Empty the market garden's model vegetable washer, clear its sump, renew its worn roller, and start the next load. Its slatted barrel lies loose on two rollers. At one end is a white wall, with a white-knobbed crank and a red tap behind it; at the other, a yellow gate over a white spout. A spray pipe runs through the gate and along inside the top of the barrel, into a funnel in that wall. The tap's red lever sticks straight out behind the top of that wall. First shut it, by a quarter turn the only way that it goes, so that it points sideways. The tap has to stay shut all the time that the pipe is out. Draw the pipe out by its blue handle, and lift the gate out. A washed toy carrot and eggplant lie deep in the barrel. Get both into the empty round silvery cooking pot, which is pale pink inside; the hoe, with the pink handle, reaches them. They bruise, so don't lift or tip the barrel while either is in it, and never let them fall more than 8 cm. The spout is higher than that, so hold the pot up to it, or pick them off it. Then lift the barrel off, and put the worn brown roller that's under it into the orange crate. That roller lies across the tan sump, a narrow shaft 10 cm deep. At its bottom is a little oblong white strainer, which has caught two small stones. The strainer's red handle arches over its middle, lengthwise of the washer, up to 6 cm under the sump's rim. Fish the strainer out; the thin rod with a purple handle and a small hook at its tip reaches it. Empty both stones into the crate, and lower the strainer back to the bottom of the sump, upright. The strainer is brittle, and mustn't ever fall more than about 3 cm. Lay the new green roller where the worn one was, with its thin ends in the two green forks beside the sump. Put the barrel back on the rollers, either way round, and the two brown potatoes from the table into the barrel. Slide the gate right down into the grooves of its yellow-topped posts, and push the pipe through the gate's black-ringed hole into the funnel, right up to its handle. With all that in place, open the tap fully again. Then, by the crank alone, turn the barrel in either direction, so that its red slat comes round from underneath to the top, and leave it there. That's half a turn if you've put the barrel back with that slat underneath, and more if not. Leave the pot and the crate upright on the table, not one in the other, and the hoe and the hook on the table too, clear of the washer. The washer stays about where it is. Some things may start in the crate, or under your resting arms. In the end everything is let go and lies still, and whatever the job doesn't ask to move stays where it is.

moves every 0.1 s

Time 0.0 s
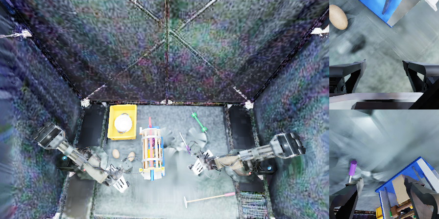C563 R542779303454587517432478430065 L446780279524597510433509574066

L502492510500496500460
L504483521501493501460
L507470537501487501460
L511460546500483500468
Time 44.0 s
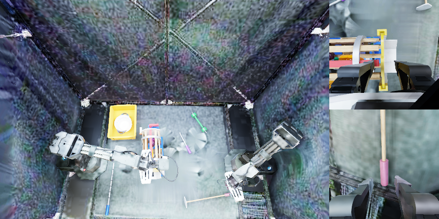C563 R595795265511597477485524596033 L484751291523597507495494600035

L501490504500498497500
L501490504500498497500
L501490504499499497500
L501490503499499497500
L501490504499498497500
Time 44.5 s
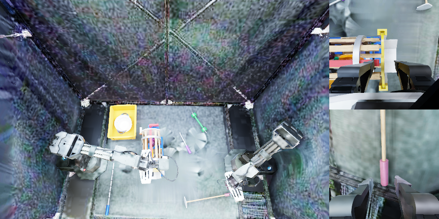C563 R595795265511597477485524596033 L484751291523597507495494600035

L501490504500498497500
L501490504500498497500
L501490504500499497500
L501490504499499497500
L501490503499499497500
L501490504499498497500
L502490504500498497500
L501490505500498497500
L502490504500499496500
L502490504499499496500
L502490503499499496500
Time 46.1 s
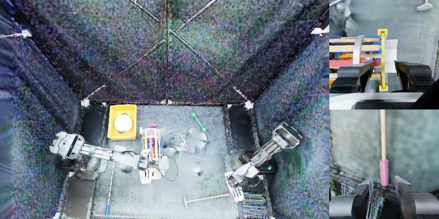C563 R595795265511597477485524596033 L484751291523597507495494600035

L502485505499498496500
L503480507499498494500
L503481508499497494500
L503483506499498495500
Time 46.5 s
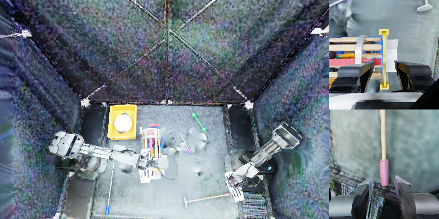C563 R595795265511597477485524596033 L484750291523597506494495600035

L503485505499498495500
L504486505499498495500
L503486504499498495500
L503486504499498496500
L503486504499499496500
L503487504500499496500
L504486504500498496500
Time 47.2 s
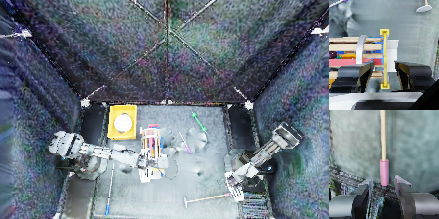C563 R595795265511597477485524596033 L484750292524597506494495600035

L503486505500498496500
L503487503499499496500
L503487503499499496500
L503487503499499496500
L504487504499498495500
L504487504499498495500
L503487504499498496500
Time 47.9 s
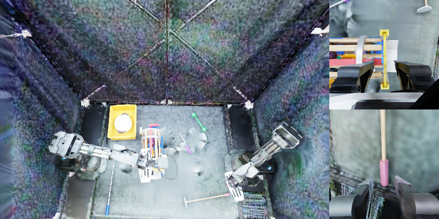C563 R595795265511597477485524596033 L484750292524597506494495600035

L503488505500499496500
L503488505500499496500
L503487504499498496500
L503488504499498496500
L503488504499498496500
L503488505500499496500
L503487505500499496500
L503488504499498496500
L503487504499498496500
L504487504499499496464
L505487504500499496464
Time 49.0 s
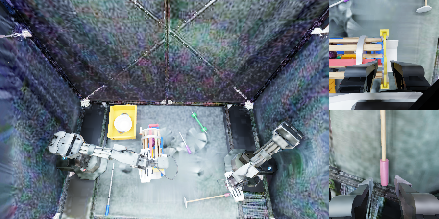C563 R595795265511597477485524596033 L484750292524597506494495600013

L506487504500498496478
L505488504500499496500
L505489505500499496500
L504488504500499496500
L505489505500499496496
L504489504500499497496
L505489505500499496496
L504489505500499496496
L505489505500499496496
L504489505500499497496
L504489505500499497496
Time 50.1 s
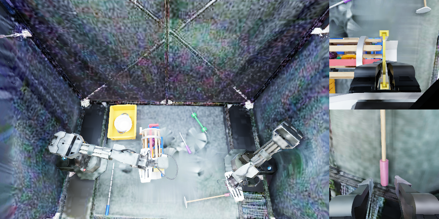C563 R594795265511597477485524596033 L484749291524597506494495600005

L504490505500499497496
L504490505500499496496
L505490505500499496496
L505490505500499496496
L504490505500499497496
L504490505500499497496
L504490504500499497496
L504490505500499497496
L504490505500499497496
L504490505500499497496
L504490505500498497496
L504490505500499496496
L504490505500499496496
L504490505500499497496
L504490504500499497496
L504490505500499497496
L504490504500499497496
L504490505500499497496
L504478505500498497496
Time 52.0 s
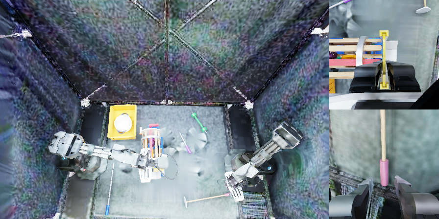C563 R594795265511597477485524596033 L484749291524597506494495600005

L504466505500498496496
L504456504500499496496
L504452505500499496496
L504449503500499497496
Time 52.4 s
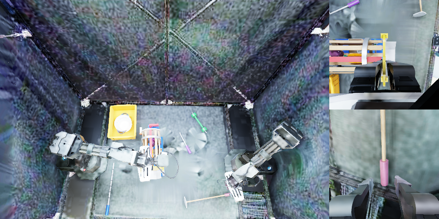C563 R594795265511597477485524596033 L484737291525597506493495600005

L504448501500499497496
L500450496
L497453491499500497496
L484462499496502499496
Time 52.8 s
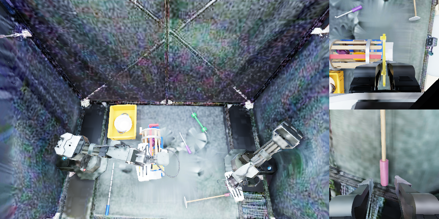C563 R594795265511597477485524596033 L484724290524597506493496600005

L473470509494503500496
L473476515494502500496
L470482523494500499496
L467492525494501500496
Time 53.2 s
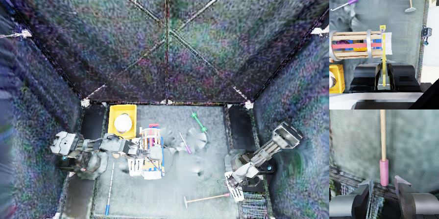C563 R594795265511597477485524596033 L475719294521598498497502600005

L464495528494502500496
L475495521496501499496
L478501520497500499496
L477507522497501499496
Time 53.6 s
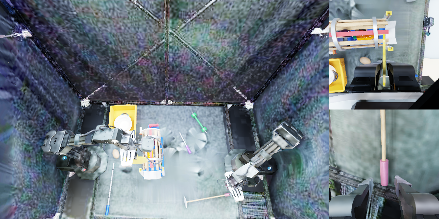C563 R594795265511597477485524596033 L466721301518598493500507600005

L473510529497500499496
L480505522
L483509521
L482514523499500498496
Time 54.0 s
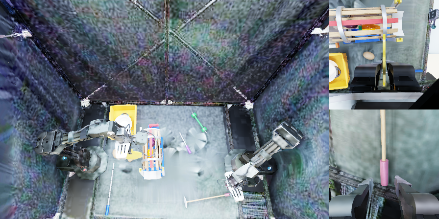C563 R594795265511597477485524596033 L459726309517598491501509600005

L479518528
L485512522499498498496
L485513520499498498496
L484517522
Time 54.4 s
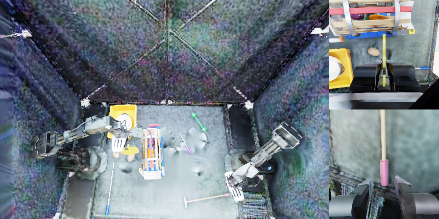C563 R594795265511597477485524596033 L453732316517598490501510599005

L482521527499498497496
L487514520499498497496
L487514520500497497496
L486518521500498497496
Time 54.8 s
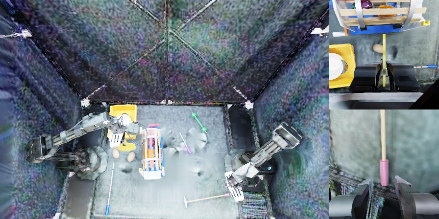C563 R594795265511597477485524596033 L447739323518598489500511599005

L483523527500497497496
L488516520500497498496
L488517519500497498496
L487521520500498497496
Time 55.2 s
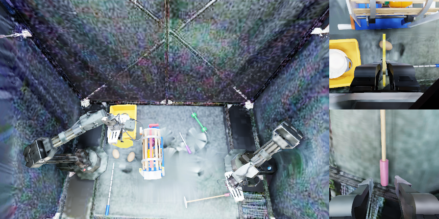C563 R594795265511597477485524596033 L442747330519598489499511599005

L484525525500497497496
L488517519501497497496
L489518518501497497496
L489521519501498497496
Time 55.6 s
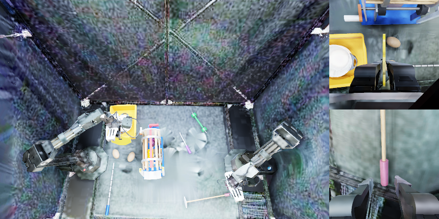C563 R595795265511597477485524596033 L437755337521597490498511599005

L485527525501496497496
L489518519501496497496
L494519514501497498496
L496521510
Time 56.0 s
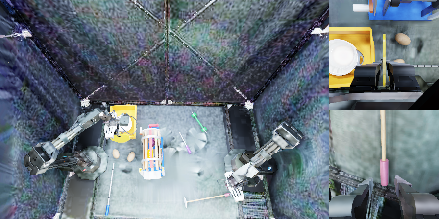C563 R595795265511597477485524596033 L433763342523597491496510599005

L496522510501499498496
L496518509
L498513507500498498496
L500511505
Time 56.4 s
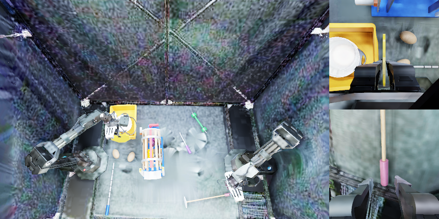C563 R595795265511597477485524596033 L432770344524597492496510599005

L500510503
L500508503
L501507503
L501506502
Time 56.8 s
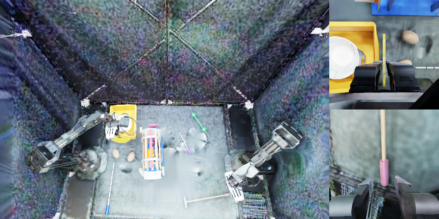C563 R595795265511597477485524596033 L432773344524597491496510599005

L501506502
L501505502
L501505502
L501502503
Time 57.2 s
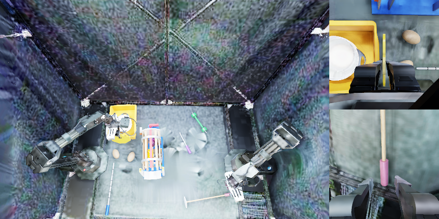C563 R595795265511597477485524596033 L432775344524597492496510599005

L501500502
L501499502
L501499502
L501499502
L501499502
L501499502
L501499502
L501499503
L501499503
L501499502
L501498503
L501499503
L501499502
L501499502
L501499502
L501498503
L501499503
L501499502
L501498503
L501498502
L501499502
L501498503
L501498503
L501499502
L501503502
L502507501500498499496
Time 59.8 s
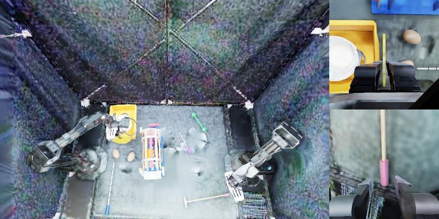C563 R595795265511597477485524596033 L432776344524597492496510599005

L501508501
L501507501
L502505501
L502505501
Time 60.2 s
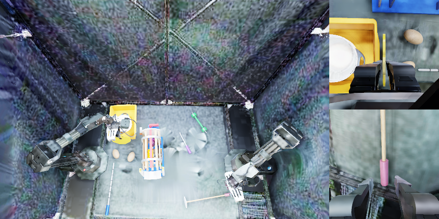C563 R595795265511597477485524596033 L432779344524597492495510599005

L502505501
L502505501
L502505501
L502503501
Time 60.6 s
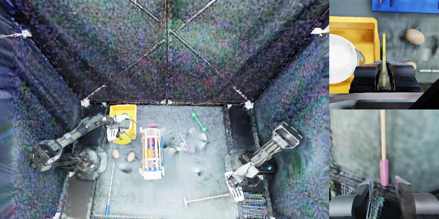C563 R595795265511597477485524596033 L432781344524597492494510599005

L501501501
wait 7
R501506499
R503512498
R504513499
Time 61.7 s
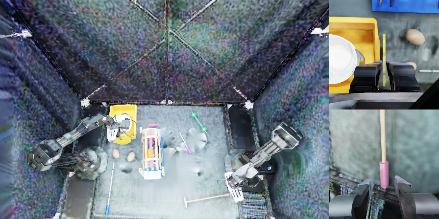C563 R594797264510597477486525596033 L432781344524597492495510599005

R504512498
R503512498
R504512499
R504510500
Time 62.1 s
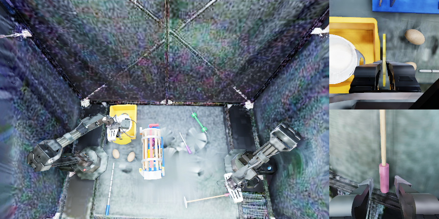C563 R595800264510597477486525596033 L432781344524597492495510599005

R504509499 L502500501
R503509499
R503509499
R503508499
